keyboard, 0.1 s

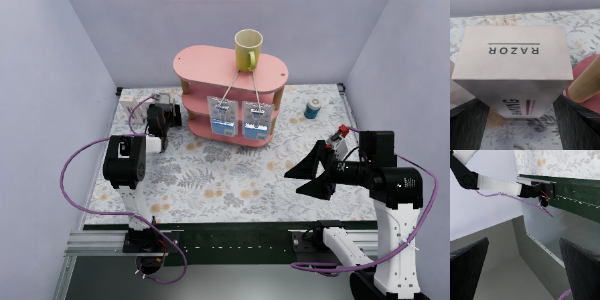R 170 604 262, -80 50 34, 48 86 -14, 85. L -261 868 709, 6 25 97, 100 0 -6, 72. Camera 949, -2 86 51, 100 2 0

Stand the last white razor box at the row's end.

L> r1 s1 z2
